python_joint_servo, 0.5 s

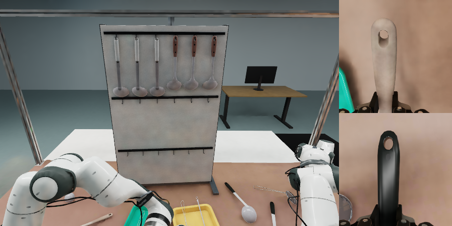R joints -17 59 -32 -61 26 107 -29, 604 -960 93, -10 3 -99, -29 -96 0, 24. L joints -38 25 -48 -125 27 114 -3, 75 94 94, 8 40 -91, -98 20 0, 20. Camera -394 -2 1057, 92 1 -38, 2 -100 0
right.servo_j([-0.299, 1.025, -0.562, -1.060, 0.461, 1.859, -0.502])
right.gripper.move(0.024)
left.servo_j([-0.658, 0.429, -0.836, -2.184, 0.465, 1.991, -0.051])
left.gripper.move(0.020)

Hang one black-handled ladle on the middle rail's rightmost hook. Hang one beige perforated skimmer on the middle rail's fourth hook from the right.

right.servo_j([-0.139, 0.731, -0.592, -1.385, 0.414, 1.940, -0.493])
right.gripper.move(0.000)
left.servo_j([-0.615, 0.302, -0.841, -2.128, 0.430, 1.940, -0.100])
left.gripper.move(0.000)
